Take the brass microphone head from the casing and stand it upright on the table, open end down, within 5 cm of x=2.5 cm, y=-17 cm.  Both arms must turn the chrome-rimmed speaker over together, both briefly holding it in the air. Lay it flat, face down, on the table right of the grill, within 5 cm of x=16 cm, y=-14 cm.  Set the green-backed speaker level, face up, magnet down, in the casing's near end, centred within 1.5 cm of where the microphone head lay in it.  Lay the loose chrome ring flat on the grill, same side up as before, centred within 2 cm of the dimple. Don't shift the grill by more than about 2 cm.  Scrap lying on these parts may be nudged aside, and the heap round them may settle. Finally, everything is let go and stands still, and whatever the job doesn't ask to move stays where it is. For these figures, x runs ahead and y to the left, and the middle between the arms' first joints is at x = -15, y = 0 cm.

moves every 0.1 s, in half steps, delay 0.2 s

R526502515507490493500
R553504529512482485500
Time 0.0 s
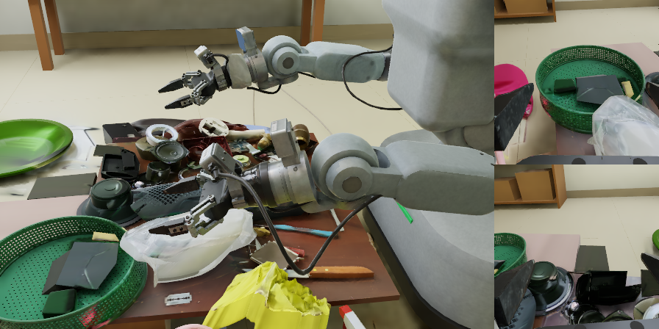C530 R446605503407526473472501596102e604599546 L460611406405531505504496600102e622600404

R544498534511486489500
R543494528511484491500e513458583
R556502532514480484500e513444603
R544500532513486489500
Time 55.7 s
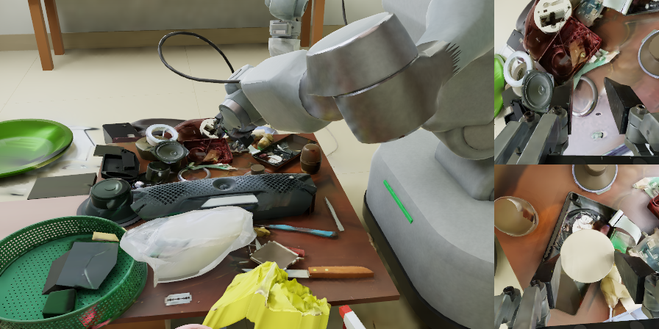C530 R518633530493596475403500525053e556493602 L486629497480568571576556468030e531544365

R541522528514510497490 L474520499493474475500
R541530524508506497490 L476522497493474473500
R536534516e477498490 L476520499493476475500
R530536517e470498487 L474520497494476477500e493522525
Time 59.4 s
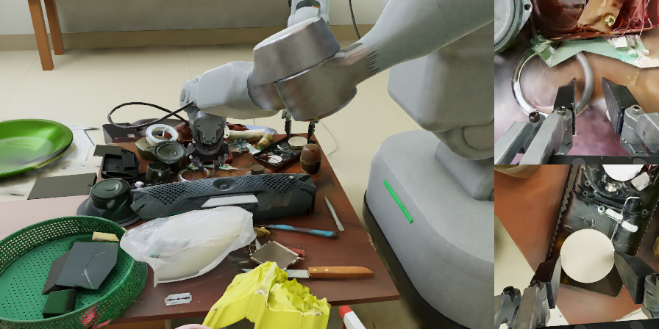C530 R531651541494599484406500534053e544498598 L475654506494586551599499514025e518551394

R498502504 L504508496
R498502504500500500514 L504508496500498498475
R498502504500500500512 L504508496500498498475
R500502502500500500509 L501506494500498500485
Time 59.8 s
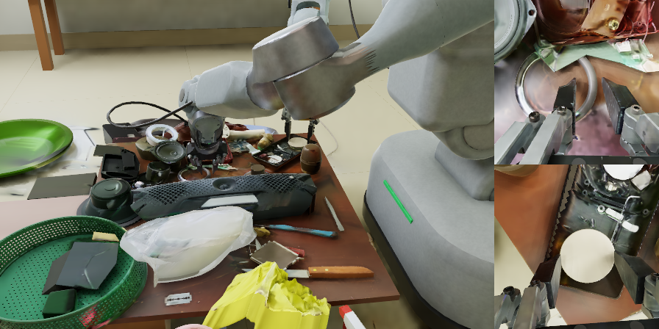C530 R531652541494599484406500534053e543498598 L474654507493585552599499514020e518552395

L501506494500500500491
L501506494498500500491e498494500
L501506494498500498491
L501504494
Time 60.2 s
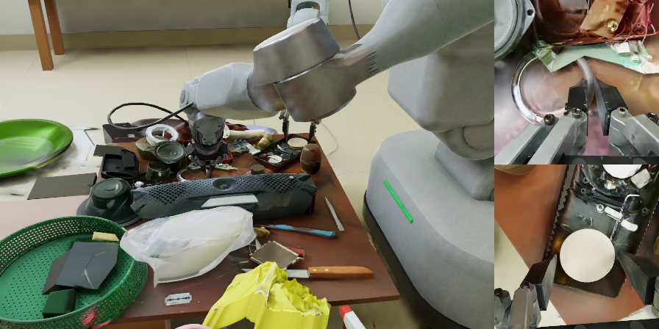C530 R531652541494599484406500534063e544499599 L475654507493585552599499514010e518552395

L501504494
L502506496
L502506496
L502504496
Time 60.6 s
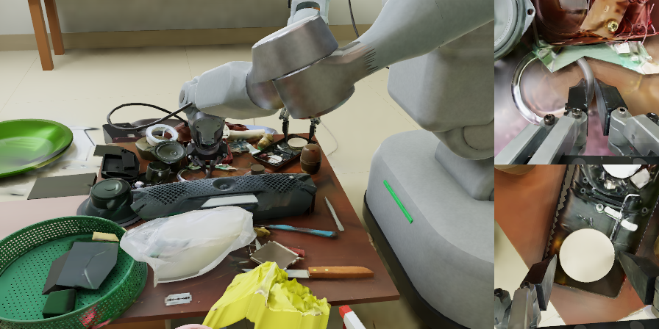C530 R531652541494599484406500534063e544497598 L475654507494585552599499514010e518551395

L502504496
L502506496
L502506496
L502504496
L502504496
L502504496
L502504496
L502506496
L502506496
R500474500 L502504496
R498448500 L502504496
R477438494496496502500 L502504496
R461442494494492503500 L502504496
R443456498492488503487 L502506496
R432468499490486503487 L502506496
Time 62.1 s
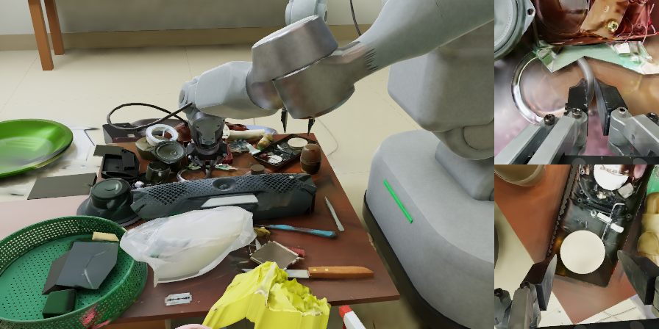C530 R528643541494598482405500532063e545489596 L475654507494585552599499514010e518551395

R424474502490486505491 L502504496
R420474500491486507488e506496501 L502504496e494486501
R422476500490486505489e505504506 L502504496e494486503
R421478498488488505493 L501506494
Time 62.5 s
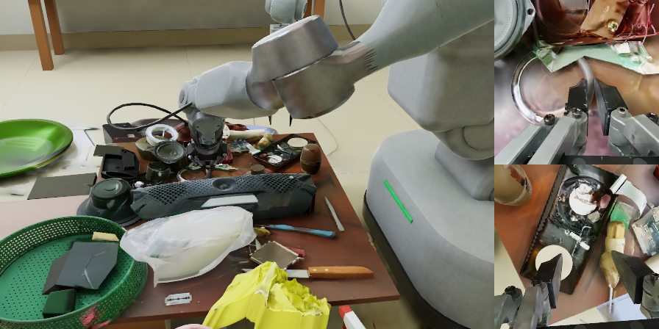C530 R517636539496596474402502522049e545483593 L475654507494585552599499514010e517551395

R419486498492492505488 L502506496
R421494496496494502489 L502504496
R423496494496494502493 L502504496
R421498494496494502488 L502504496
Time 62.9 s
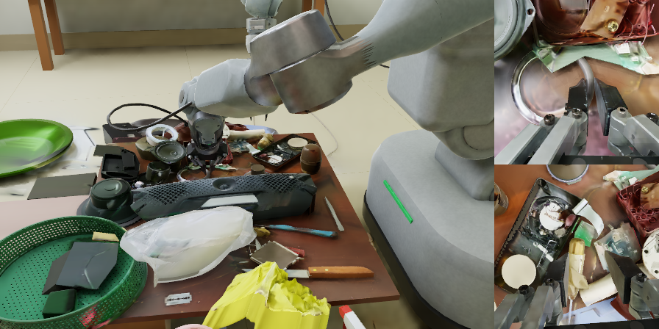C530 R502633538496594467401501514035e543484593 L475654507494585552599499514010e517550396

R423500494496496502490 L502504496
R421500494496496504493e464522484 L502506496
R423502494496494502488e462524482 L502506496
R421500492496494502489 L502504496e494488503
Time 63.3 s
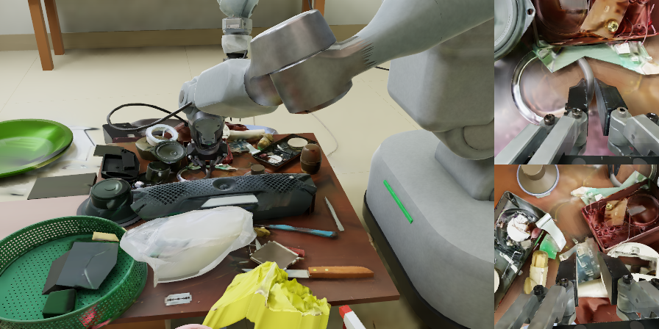C530 R487632536497593463401501510022e535487589 L475654507494585552599499514010e517549396

R419500494496494502493 L502504496e494486503
R423504492496494502488 L501506494
R421508492496496502490 L502506496
R431506491496496502500 L502504496
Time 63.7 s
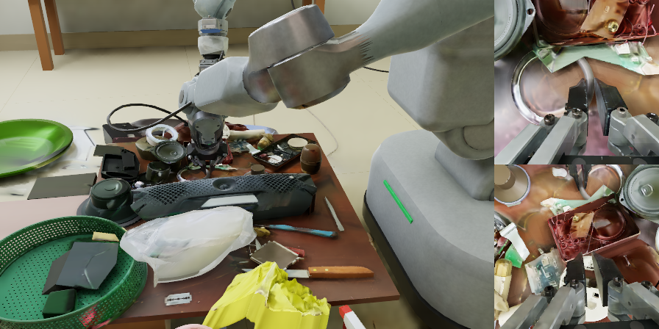C530 R473633534498592460400500505008e527492585 L475654507494585552599499514010e516548396

R452524487 L502504496
R474542479 L502506496
R491548475 L502506496
R496544478 L502504496
